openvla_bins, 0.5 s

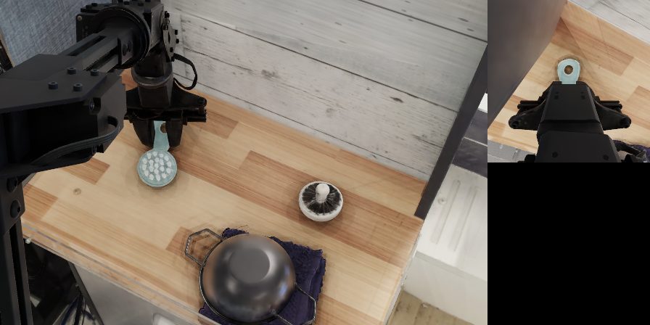R -91 -33 696, 0 58 81, 100 3 -2, 18. Camera 572, 0 -58 -82

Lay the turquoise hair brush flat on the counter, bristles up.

169 149 89 124 139 145 54
